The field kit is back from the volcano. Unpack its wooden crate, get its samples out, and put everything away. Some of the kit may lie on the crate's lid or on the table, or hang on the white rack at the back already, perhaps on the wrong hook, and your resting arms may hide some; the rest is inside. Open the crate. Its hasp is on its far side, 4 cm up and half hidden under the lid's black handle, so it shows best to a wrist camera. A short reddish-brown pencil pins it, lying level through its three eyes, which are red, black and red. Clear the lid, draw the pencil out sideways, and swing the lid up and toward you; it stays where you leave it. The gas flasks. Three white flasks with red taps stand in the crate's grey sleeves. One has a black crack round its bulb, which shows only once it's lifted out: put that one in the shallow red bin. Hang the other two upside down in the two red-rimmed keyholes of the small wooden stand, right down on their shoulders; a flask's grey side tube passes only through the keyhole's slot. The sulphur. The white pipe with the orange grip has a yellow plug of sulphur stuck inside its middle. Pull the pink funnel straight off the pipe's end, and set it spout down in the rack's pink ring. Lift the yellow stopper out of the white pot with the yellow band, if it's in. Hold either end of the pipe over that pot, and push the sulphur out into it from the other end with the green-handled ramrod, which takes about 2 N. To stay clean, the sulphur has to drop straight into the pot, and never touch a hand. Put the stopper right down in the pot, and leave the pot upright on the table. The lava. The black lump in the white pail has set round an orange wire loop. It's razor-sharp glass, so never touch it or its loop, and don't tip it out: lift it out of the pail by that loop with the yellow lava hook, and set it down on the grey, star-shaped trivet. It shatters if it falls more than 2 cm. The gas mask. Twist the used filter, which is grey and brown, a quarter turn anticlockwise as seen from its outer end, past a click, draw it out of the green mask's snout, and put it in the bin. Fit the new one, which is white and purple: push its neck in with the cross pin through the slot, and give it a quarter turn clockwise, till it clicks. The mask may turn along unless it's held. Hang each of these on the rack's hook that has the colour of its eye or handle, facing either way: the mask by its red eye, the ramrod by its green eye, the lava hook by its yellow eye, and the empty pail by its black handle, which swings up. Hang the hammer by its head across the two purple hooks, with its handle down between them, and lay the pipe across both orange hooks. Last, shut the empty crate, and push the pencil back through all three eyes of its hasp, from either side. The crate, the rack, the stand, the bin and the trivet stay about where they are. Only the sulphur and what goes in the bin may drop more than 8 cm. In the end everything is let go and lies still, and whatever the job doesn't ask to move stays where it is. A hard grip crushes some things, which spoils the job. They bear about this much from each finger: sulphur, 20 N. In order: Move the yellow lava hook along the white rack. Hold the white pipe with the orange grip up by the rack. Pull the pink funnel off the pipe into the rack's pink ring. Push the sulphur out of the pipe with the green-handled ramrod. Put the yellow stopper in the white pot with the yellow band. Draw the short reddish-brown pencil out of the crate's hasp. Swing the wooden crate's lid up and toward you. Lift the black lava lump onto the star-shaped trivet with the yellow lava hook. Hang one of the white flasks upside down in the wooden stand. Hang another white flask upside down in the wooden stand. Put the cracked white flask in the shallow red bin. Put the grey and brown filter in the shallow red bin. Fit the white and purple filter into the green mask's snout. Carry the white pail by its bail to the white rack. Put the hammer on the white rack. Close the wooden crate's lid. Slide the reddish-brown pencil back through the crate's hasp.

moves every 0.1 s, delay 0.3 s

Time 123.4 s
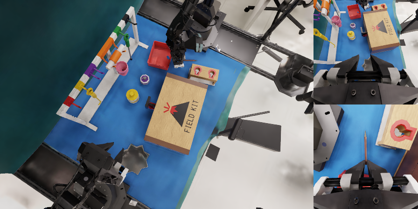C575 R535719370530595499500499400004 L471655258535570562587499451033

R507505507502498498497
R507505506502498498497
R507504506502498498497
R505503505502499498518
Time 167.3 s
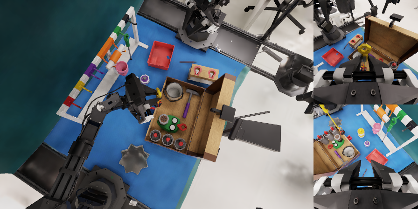C575 R530655366440571463448499585029 L506654302581548534537503407016

L490512482498480503490
L492513485498483503490
L494513488499486504490
L496513491499489504490
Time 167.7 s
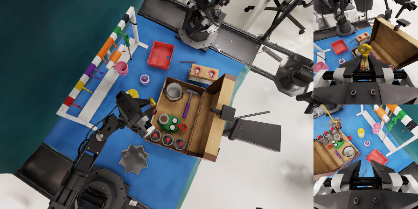C575 R530655366440571463448499585029 L501652294569547555562499422016

L498512494500491505490
L499513495500493506490
L499513495500494506490
L500513496500494506490
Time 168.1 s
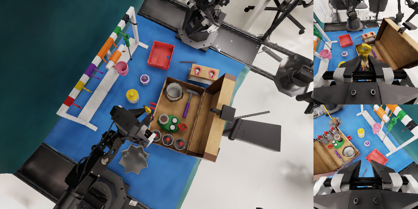C575 R530655366440571463448499585029 L497652287556547569579496439016

L500513495500494507490
L500514494500493508490
L500512493500492507490
L499513491500490508490
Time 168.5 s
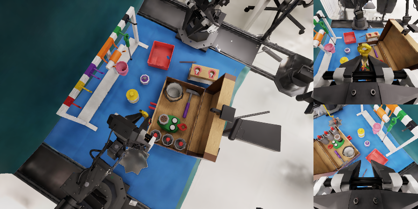C575 R530655366440571463448499585029 L494652284548547575586495449016

L497513489500488508490
L496513486500485508490
L495512484500482508490
L494512482501481508490
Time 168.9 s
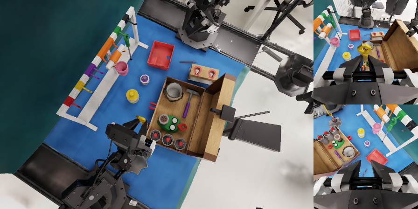C575 R530655366440571463448499585029 L492653279536548580592493462016

L494511482501480509490
L495511482502480509490
L496509481502479508490
L497508480502479507490
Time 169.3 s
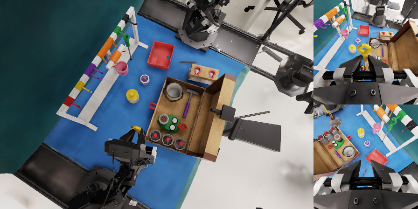C575 R530655366440571463448499585029 L488654273519550585598492483016

L498506480503479507490
L497507479502479507490
L498507477502479507490
L498508477502479507490
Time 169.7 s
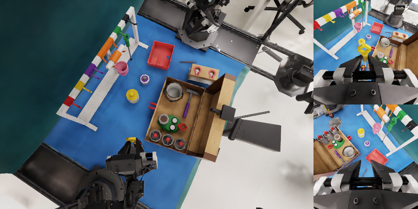C575 R530655366440571463448499585029 L483658264491552585599495514016

L498509477502479506490
L499514478503481506490
L500519479503482506490
L503525487502490506490
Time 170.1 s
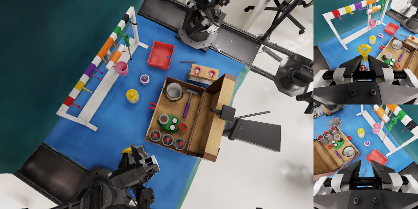C575 R530655366440571463448499585029 L479661255467553578591497541016

L505529494502496506490
L505533499503500507490
L505533501503501507490
L504523502503502507490
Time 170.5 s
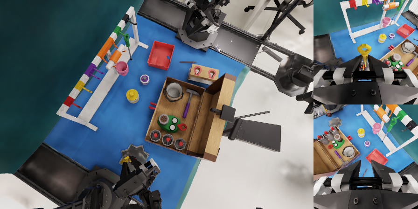C575 R530655366440571463448499585029 L477666248453554570582497558016

L504517502503502507490
L503516502503502506490
L503517502503502506490
L503517502503502506490
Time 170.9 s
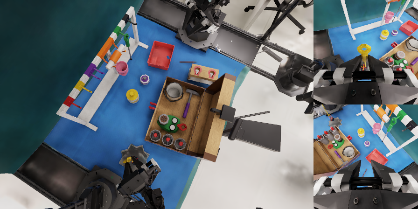C575 R530655366440571463448499585029 L477676248451554569580497559016

L503516502503502507490
L502514503503502507490
L502512503503502507490
L502512502503502506490
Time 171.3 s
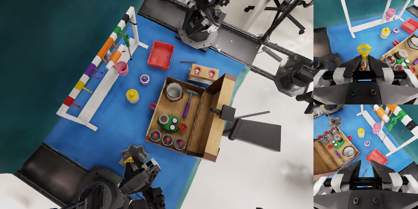C575 R530655366440571463448499585029 L477680248451554569580497560016

L502512502503502506490
L501512503503502507490
L501509503503502507490
L501506502503503507490
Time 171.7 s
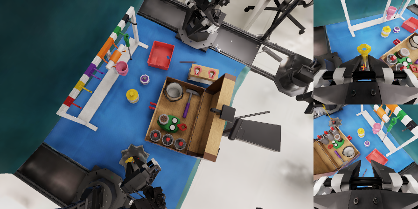C575 R530655366440571463448499585029 L478684248451554569580497560016

L501504502503502506490
L501504503503502506490
L501504503502502506490
L501503503502502506490
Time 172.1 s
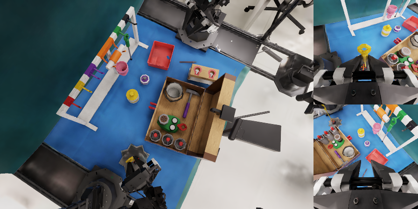C575 R530655366440571463448499585029 L478686248451554569580497560016

L501502502502502505490
L501501501502502503490
hold
hold
hold
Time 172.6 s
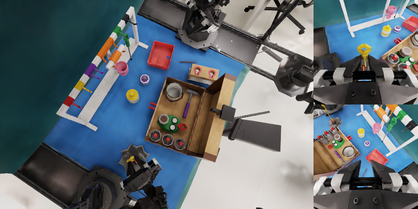C575 R530655366440571463448499585029 L478687248450551570581499559016

hold
L501500501
L502500502
L502500502
L502500501
hold
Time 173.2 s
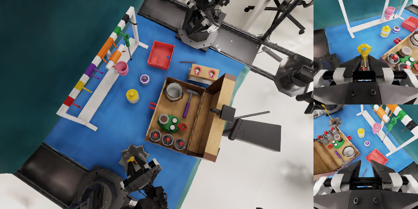C575 R530655366440571463448499585029 L478687248450549571582500558016

L502499500
L502499500
hold
L505499503
L508499506
L510500509
L510499510
L507499506
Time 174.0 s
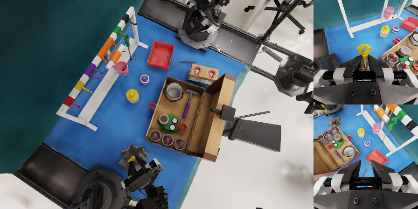C575 R530655366440571463448499585029 L479687249450549571582500557016

L503500503
L502489502
L502479502
L501472502
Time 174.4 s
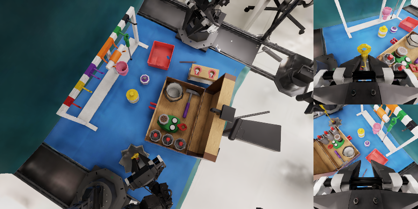C575 R530655366440571463448499585029 L482687251450549571582499558016

L500470502
L500479502
L499489502
L500496501
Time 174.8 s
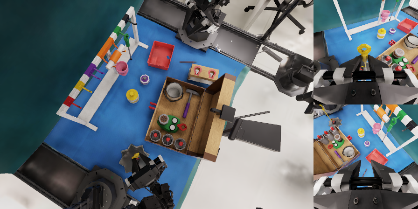C575 R530655366440571463448499585029 L483681251450549571582501557016

L500497501
L499497501
L499497501
L499498501
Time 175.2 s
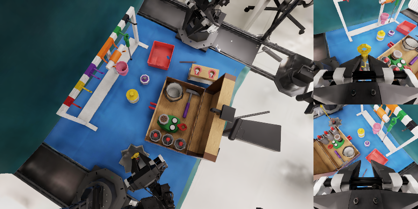C575 R530655366440571463448499585029 L483677252450549571582500557016

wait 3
L493498523498493498490
L487496545497486496490
L477496558496482495490
L473497559496483495490
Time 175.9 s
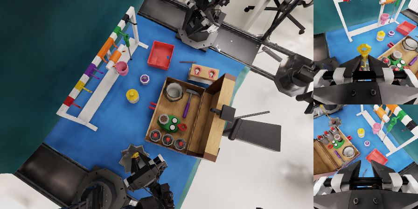C575 R530655366440571463448499585029 L483677253450550571581500558016

L470498556497486495490
L468498555497487496490
L465498554497488496490
L463499553498489496490
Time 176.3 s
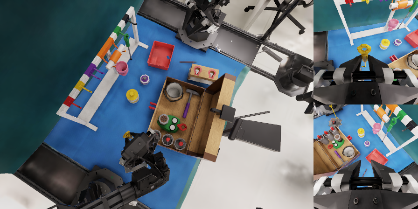C575 R530655366440571463448499585029 L474675271439556557568499573016

L461498552498490497490
L461498551498490497490
L463500543499493497490
L464501535500496498490
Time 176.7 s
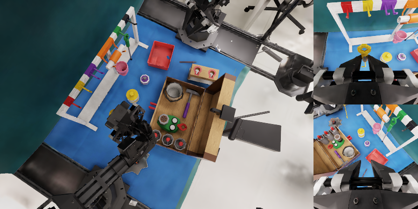C575 R530655366440571463448499585029 L461674290434561544556500583016

L479501521
L493500510
L502500504
L504500503
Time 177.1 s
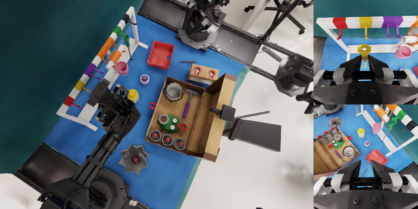C575 R530655366440571463448499585029 L446674303432563537548501588016

L504500503
L505500503
L503500502
L503499501
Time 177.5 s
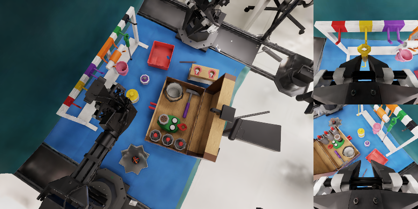C575 R530655366440571463448499585029 L445674305432563536547501588016

L502500500
hold
hold
hold
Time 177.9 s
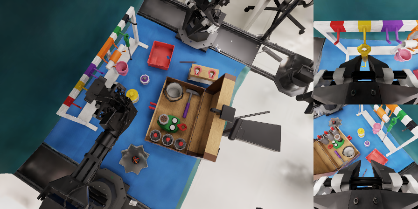C575 R530655366440571463448499585029 L445674305432563537548500588016

hold
L498500501
L495500503
L493500503
L491500504
L488501504
L487500504
L491500502
L493501501
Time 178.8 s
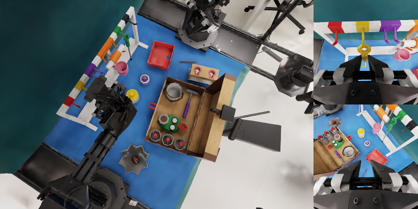C575 R530655366440571463448499585029 L445674307433563538550500587016

L493502502
L491504503
L492505502
L491505501
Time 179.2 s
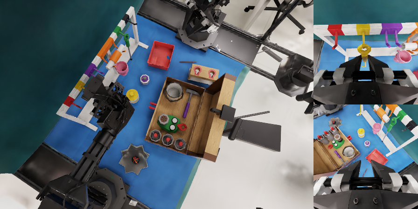C575 R530655366440571463448499585029 L443674307433563538550500587016

L491506501
L491506500
L490507500
L489508500
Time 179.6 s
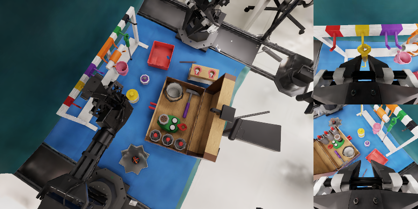C575 R530655366440571463448499585029 L442675308433563539550499587016

L490507500
L492505499
L493504498
L494504498
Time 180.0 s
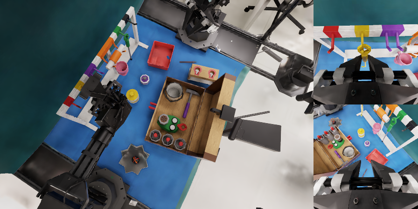C575 R530655366440571463448499585029 L441676309433563539550499587016

L494504498
L494504498
L495503498
L496501498
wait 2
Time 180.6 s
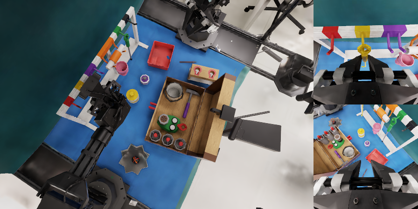C575 R530655366440571463448499585029 L440677310433563538549500587016

hold
hold
L501500500499500500516
L500500500499500500516
L501500500500500500512
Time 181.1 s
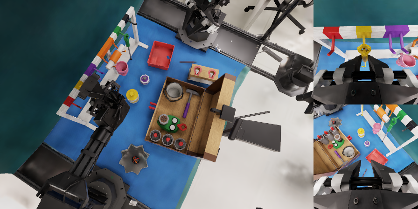C575 R530655366440571463448499585029 L439677309432563538549500587016

hold
hold
hold
hold
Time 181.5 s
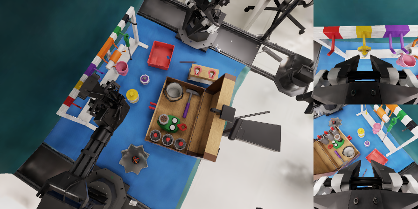C575 R530655366440571463448499585029 L439677309432564537549500587031

hold
hold
hold
hold
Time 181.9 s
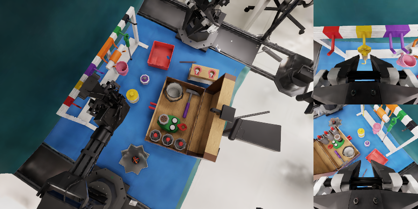C575 R530655366440571463448499585029 L439677309432564537549501587031

hold
hold
hold
hold
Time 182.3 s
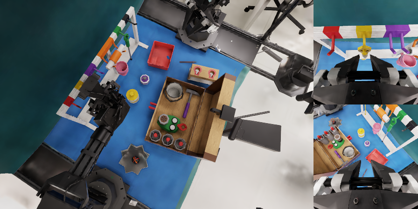C575 R530655366440571463448499585029 L439677309432564537549501587031

hold
hold
hold
hold
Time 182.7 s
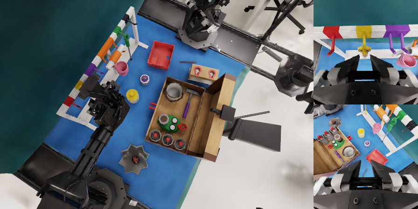C575 R530655366440571463448499585029 L439677309432564537549501587031

hold
hold
hold
hold
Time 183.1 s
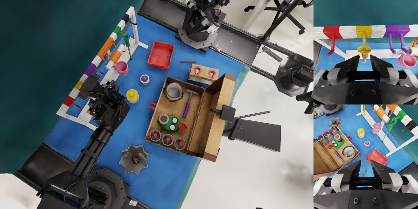C575 R530655366440571463448499585029 L439677309432563537549501587031

hold
hold
hold
hold
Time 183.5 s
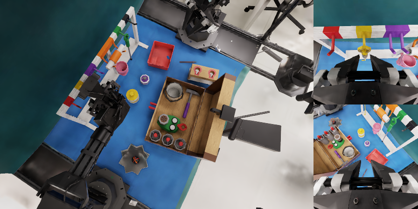C575 R530655366440571463448499585029 L439677309432563537549501587031

hold
hold
hold
hold
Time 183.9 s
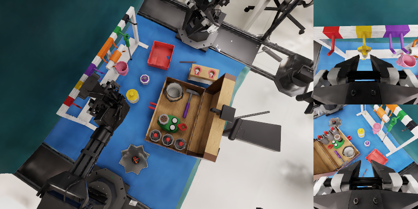C575 R530655366440571463448499585029 L439677309432563537549501587031

hold
hold
hold
hold
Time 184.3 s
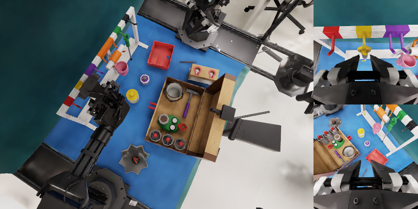C575 R530655366440571463448499585029 L439677309432563537549501587031

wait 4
L508492495
L517483491
L524477487
L527474486
L535487477497506496500
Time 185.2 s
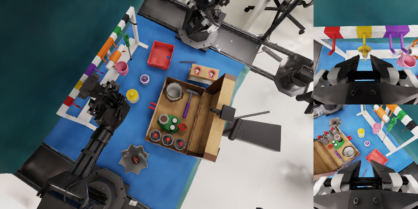C575 R530655366440571463448499585029 L440676308432563536548501588031

L544500470493511493500
L551510464491515491500
L551515462490516490500
L550516461489516490500
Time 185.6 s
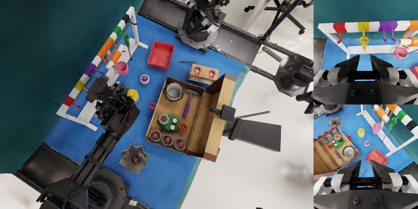C575 R530655366440571463448499585029 L450670303435566538551501586031

L549516461489515490500
L550516460489515491500
L550517460489516491500
L550516460489516491500
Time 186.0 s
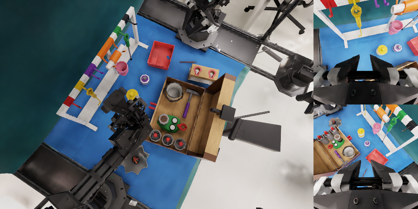C575 R530655366440571463448499585029 L469674291451577541566503575031

L549516460489516490500
L549516460489516490500
L549516460489516490500
L535525472491512493500
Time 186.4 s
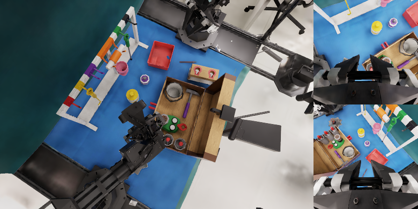C575 R530655366440571463448499585029 L487679279468586539579503561031

L523532485493508496500
L509526493496504499500
L502514496
L499507496
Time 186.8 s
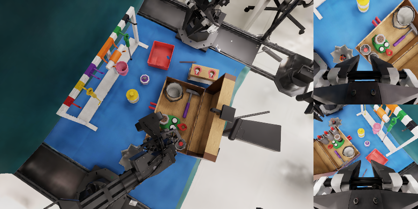C575 R530655366440571463448499585029 L502684269483592534588499547031

L498506496
L498506496
L498506497
L498505497
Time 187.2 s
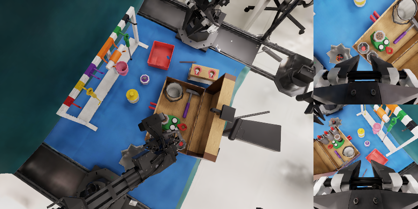C575 R530655366440571463448499585029 L504689268486593533589498545031

L499502498
hold
hold
hold
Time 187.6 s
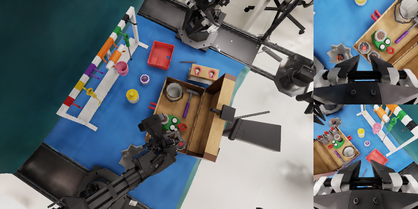C575 R530655366440571463448499585029 L504690268485594532589499545031

L499511504
L497520508
L495524510
L495515509
L495512508
L495511507
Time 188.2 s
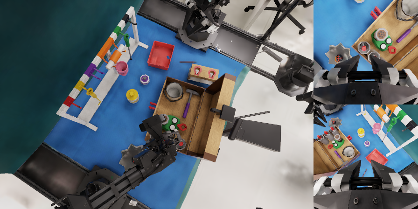C575 R530655366440571463448499585029 L504693268486594531590499543031

L495511508
L495510508
L495509507
L495508506
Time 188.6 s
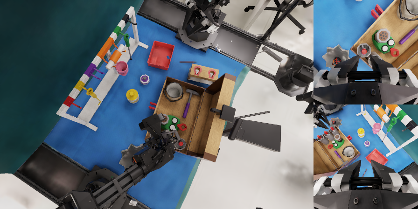C575 R530655366440571463448499585029 L503699269486594531590499543031

L496508506
L496508506
L496505506
L496502505
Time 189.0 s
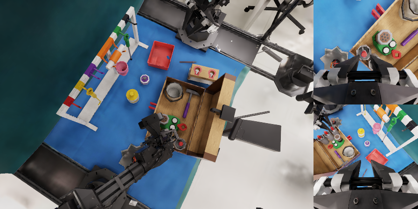C575 R530655366440571463448499585029 L503703271486594531590499543031

L496500504
L496500503
L497500503
L497500503
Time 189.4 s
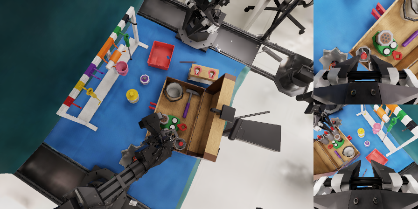C575 R530655366440571463448499585029 L502704271486594531590499543031

L497500503
L498500502
hold
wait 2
L500499500500499500475
